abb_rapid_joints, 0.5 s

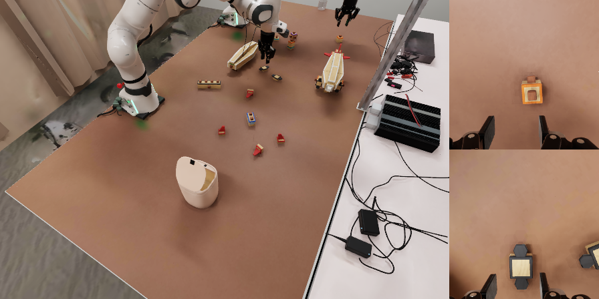R joints 45 44 12 -86 -10 128 4, 407 56 66, 1 0 -100, 83 -56 1, 49. L joints -13 39 18 -88 -14 125 -112, 703 554 116, -1 -2 -100, 84 54 -2, 50. Camera 861 -1146 848, -33 52 -78, 87 50 -3
T_ROB_R: MoveAbsJ [45.5,43.8,11.7,-86.0,-10.5,128.0,4.4], vmax, fine, tool0;
T_ROB_R: g_MoveTo 49.1;
T_ROB_L: MoveAbsJ [-12.8,38.7,17.5,-88.4,-14.0,124.9,-112.2], vmax, fine, tool0;
T_ROB_L: g_MoveTo 50.0;

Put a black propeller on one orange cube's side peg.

T_ROB_R: MoveAbsJ [45.5,43.8,11.7,-86.2,-10.5,128.2,4.4], vmax, fine, tool0;
T_ROB_R: g_MoveTo 49.6;
T_ROB_L: MoveAbsJ [-12.9,44.2,18.4,-85.1,-15.5,127.5,-116.9], vmax, fine, tool0;
T_ROB_L: g_MoveTo 49.7;
